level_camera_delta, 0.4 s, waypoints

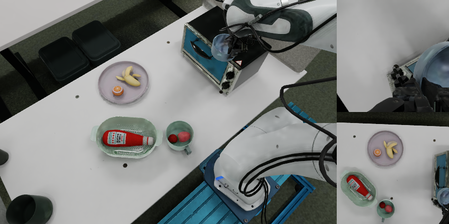R 249 717 622, -6 99 10, -17 -11 98, 5. Camera 1008, 0 89 45, 100 0 0

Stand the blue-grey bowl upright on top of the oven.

R566491563500500495495
